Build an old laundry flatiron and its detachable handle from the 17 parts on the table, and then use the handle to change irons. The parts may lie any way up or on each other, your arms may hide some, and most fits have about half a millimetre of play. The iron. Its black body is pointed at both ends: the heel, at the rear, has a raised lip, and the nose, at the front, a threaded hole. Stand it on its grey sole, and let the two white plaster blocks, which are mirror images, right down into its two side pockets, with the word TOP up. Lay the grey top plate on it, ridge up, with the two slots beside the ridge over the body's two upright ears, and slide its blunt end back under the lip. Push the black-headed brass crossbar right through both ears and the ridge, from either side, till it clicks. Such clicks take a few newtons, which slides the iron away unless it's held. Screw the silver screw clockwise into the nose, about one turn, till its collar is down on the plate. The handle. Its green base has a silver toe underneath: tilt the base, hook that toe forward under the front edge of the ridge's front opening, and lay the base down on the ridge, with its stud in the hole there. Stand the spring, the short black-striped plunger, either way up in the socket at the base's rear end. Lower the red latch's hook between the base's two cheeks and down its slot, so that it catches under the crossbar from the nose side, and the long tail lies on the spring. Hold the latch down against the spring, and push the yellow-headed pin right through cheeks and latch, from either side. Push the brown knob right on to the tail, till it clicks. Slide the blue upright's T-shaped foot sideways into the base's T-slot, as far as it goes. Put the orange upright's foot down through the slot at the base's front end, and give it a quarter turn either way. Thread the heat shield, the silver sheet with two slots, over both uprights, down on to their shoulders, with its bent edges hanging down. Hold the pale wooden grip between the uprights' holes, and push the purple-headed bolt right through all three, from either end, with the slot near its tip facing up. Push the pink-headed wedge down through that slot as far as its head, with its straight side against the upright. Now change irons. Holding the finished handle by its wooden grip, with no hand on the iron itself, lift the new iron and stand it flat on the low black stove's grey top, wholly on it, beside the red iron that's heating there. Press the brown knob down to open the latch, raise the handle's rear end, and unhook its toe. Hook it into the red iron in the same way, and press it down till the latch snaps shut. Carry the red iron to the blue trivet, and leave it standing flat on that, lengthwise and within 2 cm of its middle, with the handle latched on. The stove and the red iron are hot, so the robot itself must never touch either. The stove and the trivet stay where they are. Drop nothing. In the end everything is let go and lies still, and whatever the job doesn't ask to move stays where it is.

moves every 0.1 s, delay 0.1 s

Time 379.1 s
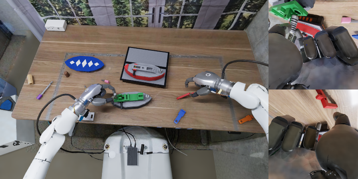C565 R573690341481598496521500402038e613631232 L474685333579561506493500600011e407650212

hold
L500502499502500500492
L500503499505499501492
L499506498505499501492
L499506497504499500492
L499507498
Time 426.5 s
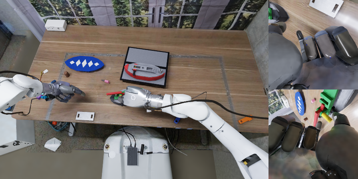C565 R491683328477583551582545464033e602640245 L431685333578552466459584535029e375601245

R518502513483515516500 L468500518509513520500
R517502512483515516508 L469503520507513521505
R517502512482514516508 L471505522506513521505
R518502512482514516509 L474507526506512522507
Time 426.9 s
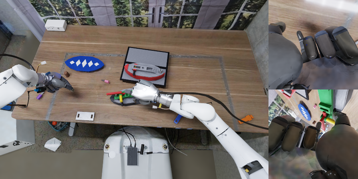C565 R496682331464587534560549437039e602642239 L415686342549578462443562554032e376602248

R519503513483515516507 L475508529505511523505e511518519
R518504511483515516510 L480510533504510523508e516522527
R517504510482515516508 L483513536503508523507
R517503511482514516512 L489517543501506524508
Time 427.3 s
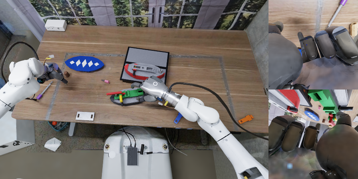C565 R502682336449583521534542416050e600645233 L401688356511593465435534568040e382608258

R517502511482514516509e496504487 L494519548500505525506
R516503510484513514500 L499518547499503522500
R514504508486512513500 L499517544498502521500
R510503506489509510500 L498512534498501516500
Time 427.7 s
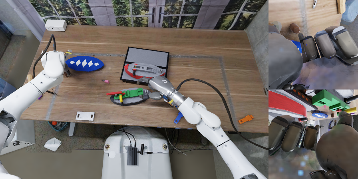C565 R508682339434574512509524403059e598647228 L397694375477591467432509572046e396615275

R509502505491507507500 L499509524499501512500
R505500503496504504500 L497504513500500507500
R502500502 L501503503
hold
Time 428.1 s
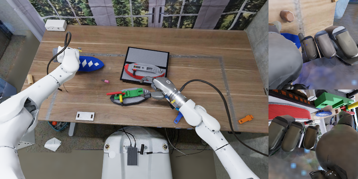C565 R510683340428569510500515401059e597648225 L397697384463587466432500573046e408617285

R502500502
R501499502
R501499502
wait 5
R499507501 L496507495500495500494
R498514501 L491514490500490500494
R496521500499499500494 L491520488499490499500
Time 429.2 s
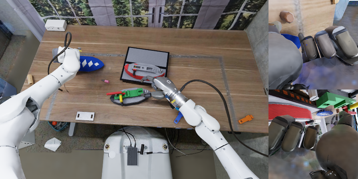C565 R511684341428569511499516401059e596648226 L396699383465587465429499570045e410618285

R495523500499499500494 L492520489499492499500
R495519500 L494517493500496500491
R494514499 L497517494500499500491
R493511499500499500492 L499511496
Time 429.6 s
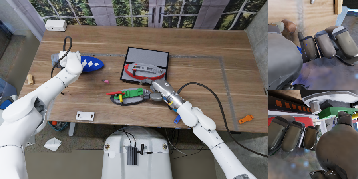C565 R510692342428569511499515401056e593650228 L393705380468587462423500564035e414620286

R494510499500499500492 L499505497
R495506499
R497503498
R498500498500500500460 L500502499500500500467
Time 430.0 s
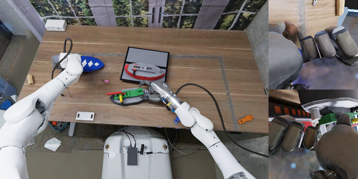C565 R508695342428569511500515401047e592651229 L393707379468587461423500564033e414621286

R498501498500500500460 L500502499500500500467
R499501498500500500467 L500501499500500500480
R499501498500500500467 L500501499500500500480
R499501498500500500467 L500501499500500500480
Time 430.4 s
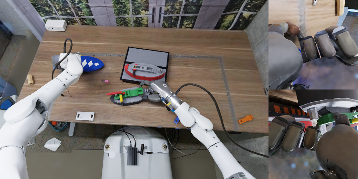C565 R508695342428569511500516401037e592651229 L393707379468587462423500564023e414621285

R499501498
R499501498
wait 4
R500501496500501500490 L500490500
R500500492500502500490 L500480500
R500500490499503500490 L514471496501497493490
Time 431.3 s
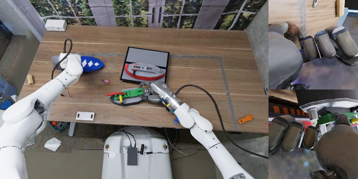C565 R508695341428569512499516401037e592651228 L393706378469586461423501563023e412621285

R501500490500503500490 L529469490502495486490
R501500490500503500490 L543474482504494479490
R501500490500504500490 L551479477505494474490
R501500490500504500490 L551483472505496471490
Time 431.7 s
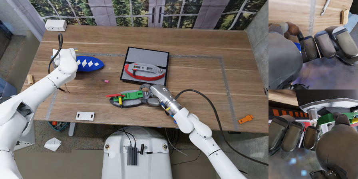C565 R508695337429569515494516401037e592651222 L406697371492592461420518557023e403618280

R501501490500503500490 L548482472506498470490
R501500490500503500490 L542481472507498471490
R502500490500504500490 L540482472507498472490
R501500494 L536482470507499472490
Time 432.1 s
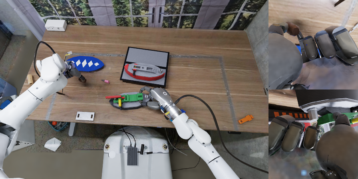C565 R508695333430569519490516402037e592651216 L427691358533588467432547557023e392622264

R501500498 L534483469508500471490
L527484469507500471490
R502500501 L523485467506500471490
R502500501 L516486465506501472490
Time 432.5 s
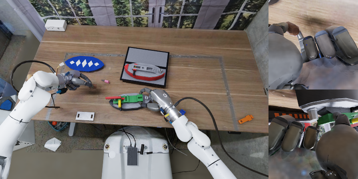C565 R508695332430569519488516402037e592651214 L444685345567569472459566563023e388631241

L513487464506502472490
L509494468505502476490
L507500472504502480490
L508509484502501488490
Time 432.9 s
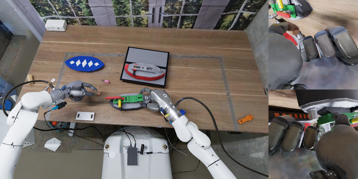C565 R508695332430569519488516402037e592651214 L451680331587541473488571570023e392639222

L508518494500500496490
L505512500
L502504501
L499499503
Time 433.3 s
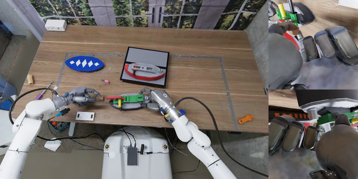C565 R508695332430569519488516402037e592651214 L454685327589535472494571570023e396642218

L499499503
L499499503
L500499502
hold
hold
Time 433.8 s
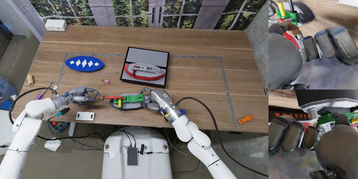C565 R508695332430569519488516402037e592651214 L454685328589535472494571570023e396643217

hold
L500500500505500500490
L500500500510500501490
L499503499515500502490
L499503499518500502490
L500504498520501502490
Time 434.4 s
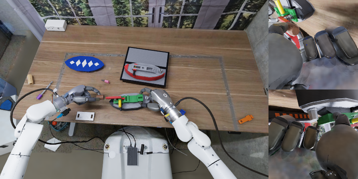C565 R508695332430569519488516402037e592651214 L454684329588542479493556582023e398644214

L500504497521501502490
L500505497521500502490
L500506498521500502490
L500505498519501502490
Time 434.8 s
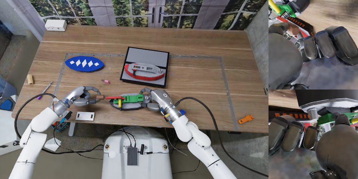C565 R508695332430569520488516402037e592650214 L454685329586550493492527596023e403647210

L499504500518501502490
L499502501515500501490
L499502501512500501490
L499501500507500500490
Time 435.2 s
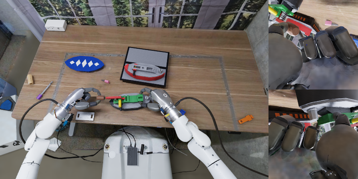C565 R508695332430569520488516402037e592650214 L454686329585553505493502600023e406650212

L499500501
hold
hold
hold
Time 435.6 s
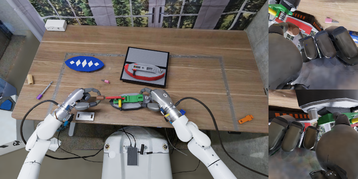C565 R508695332430569520488516402037e592650214 L454686329585552507493498600023e407650213

hold
L502501500
L504501500499500499490
L505501500
L504501500
L505500500
L506500500
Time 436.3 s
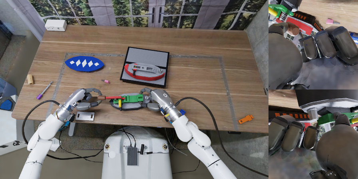C565 R508695332430569520488516402037e592650214 L456686329585552507493499600023e408651213

L506500500
L506501499
L507501499
L508501499
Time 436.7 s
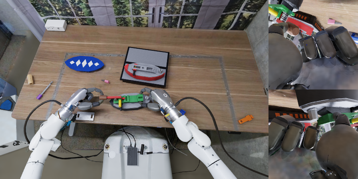C565 R508695332430569520488516402037e592650214 L458686329585552507492499600023e408651213

L508501500
L509501500
L509500500
L509500499
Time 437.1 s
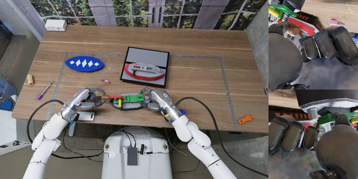C565 R508695332430569520488516402037e592650214 L461687329585552507492499600023e410652212

L508500498
L507500498
L506500498
R498500499 L505500497
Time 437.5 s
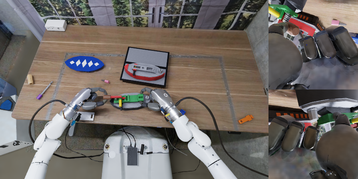C565 R509695332430569520488516402037e592650214 L462687330585552508492499600023e410652212

R498500499 L505501497
R498500499 L505501497
R498500499 L505500497
R498500498 L505501497
R498500498 L505501497
R498500499 L505500497
R498500498 L506500497
R498500498 L508500496
R497500498 L508500496
R497500498 L507500496
